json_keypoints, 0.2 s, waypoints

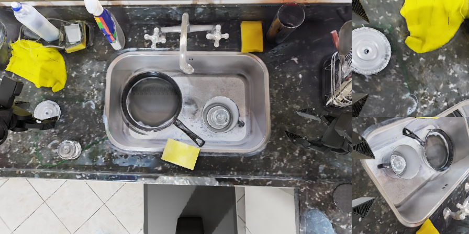R 370 -313 282, 35 54 -76, 84 -54 1, 67. L 411 494 214, 28 -13 -95, -43 -90 0, 108. Camera 291 -3 1017, 13 6 -99, 0 -100 -6
{"right": {"points": [327.8, -377.6, 373.4, 333.7, -289.3, 281.5, 406.9, -336.2, 282.2]}, "left": {"points": [378.1, 509.5, 328.1, 384.1, 436.2, 213.8, 438.6, 552.0, 214.0]}}

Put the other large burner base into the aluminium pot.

{"right": {"points": [327.8, -377.7, 373.4, 333.3, -289.1, 281.4, 407.3, -336.6, 282.1]}, "left": {"points": [378.6, 517.2, 327.1, 385.5, 444.1, 212.7, 437.1, 561.2, 212.5]}}
